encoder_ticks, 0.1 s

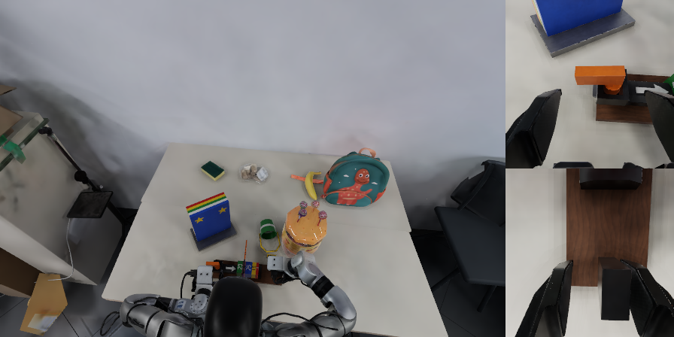R joints -50 -66 44 -12 18 36 64, 246 -132 25, -3 42 -90, 100 -1 -4, 36. L joints -38 66 -77 -58 -65 -5 89, 222 113 76, 85 1 -53, 3 -100 3, 67. Camera -78 -38 1030, 64 3 -77, 8 -100 3
1484,1295,2550,1906,2251,2452,2779,36,1617,2794,1171,1390,1307,1988,3066,67

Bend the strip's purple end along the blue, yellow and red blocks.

1474,1294,2544,1917,2246,2452,2769,0,1617,2794,1171,1390,1307,1988,3066,68
